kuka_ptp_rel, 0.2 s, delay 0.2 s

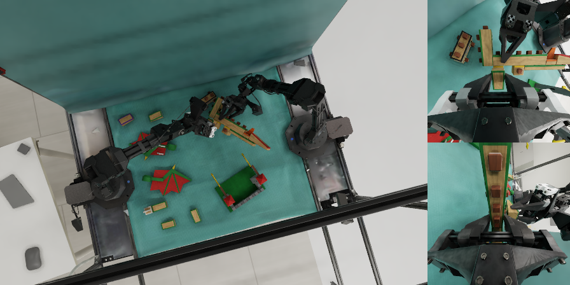R joints -52 21 32 79 71 149, 164 -97 100, -53 77 -37, 8 47 88, 31. L joints 20 14 15 -19 23 -13, 154 -35 127, 10 -63 -77, -70 -60 40, 31. Camera -94 22 1495, 12 -4 -99, -24 -97 1

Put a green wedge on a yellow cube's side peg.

R: GRIP(0.0)
L: PTP_REL {A1 -0.10, A2 0.49, A3 -0.02, A4 -0.18, A5 -0.43, A6 0.15}
L: GRIP(0.0)
